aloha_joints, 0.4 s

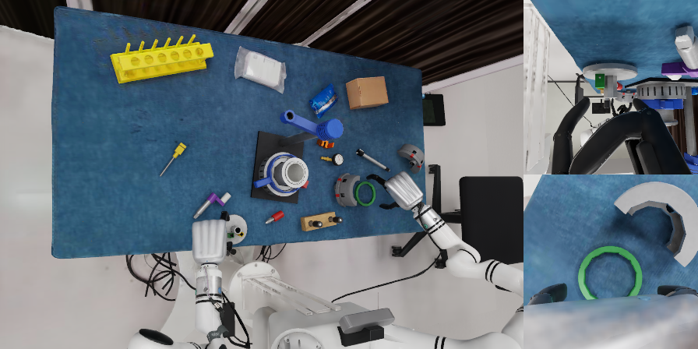R joints 29 -67 1 -86 -93 46 -10, 358 -318 50, -13 22 -97, 86 51 0, 92, tips -16 75 138, -27 154 147, -26 72 85, -38 80 64, -56 81 57. L joints -21 -92 16 -110 63 87 15, 255 186 54, 8 -86 -50, 100 9 1, 53, tips 27 89 120, 48 138 138, 41 79 83, 54 82 67, 68 86 54. Camera 345 507 967, 6 -42 -91, -1 -91 42
[-0.364, -1.603, 0.275, -1.918, 1.093, 1.519, 0.269, 0.54, 0.027, 0.089, 0.120, 0.048, 0.138, 0.138, 0.041, 0.079, 0.083, 0.054, 0.082, 0.067, 0.068, 0.086, 0.054, 0.499, -1.164, 0.019, -1.494, -1.623, 0.799, -0.173, 0.94, -0.016, 0.075, 0.138, -0.027, 0.154, 0.147, -0.026, 0.072, 0.085, -0.038, 0.080, 0.064, -0.056, 0.081, 0.057]

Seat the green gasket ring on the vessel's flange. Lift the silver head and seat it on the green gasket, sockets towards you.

[-0.371, -1.674, 0.245, -1.897, 1.051, 1.516, 0.319, 0.38, 0.025, 0.093, 0.116, 0.048, 0.130, 0.138, 0.041, 0.079, 0.083, 0.054, 0.082, 0.067, 0.068, 0.086, 0.054, 0.482, -1.234, 0.019, -1.445, -1.618, 0.805, -0.202, 1.00, -0.016, 0.076, 0.138, -0.027, 0.153, 0.147, -0.026, 0.072, 0.085, -0.038, 0.080, 0.064, -0.056, 0.081, 0.057]
